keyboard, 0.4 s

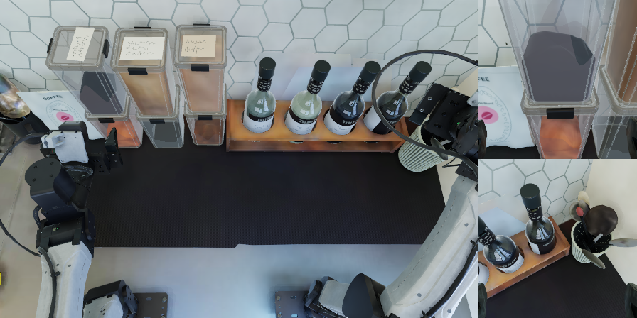R 390 460 299, 37 65 67, 88 0 -48, 98. L -298 640 341, -4 23 97, 100 1 4, 98. Camera 881, 4 91 41, 100 -4 0

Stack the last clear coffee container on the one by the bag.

-
